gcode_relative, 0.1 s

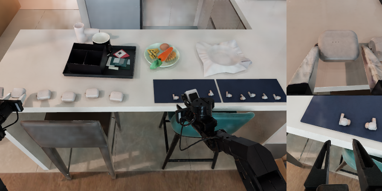R 496 -149 62, 84 30 -46, 35 -94 2, 33. L 531 572 48, 97 1 -24, 1 -100 2, 59. Camera 1 2 749, 62 1 -79, 4 -100 1

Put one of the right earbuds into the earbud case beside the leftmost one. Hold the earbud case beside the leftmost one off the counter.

T1 G91 G1 X3.7 Y0.6 Z-1.6 A0.1 B0.1 C-1.3 S34.0
T2 G91 G1 X1.2 Y-0.4 Z-10.5 A-0.3 B3.8 C1.3 S19.0
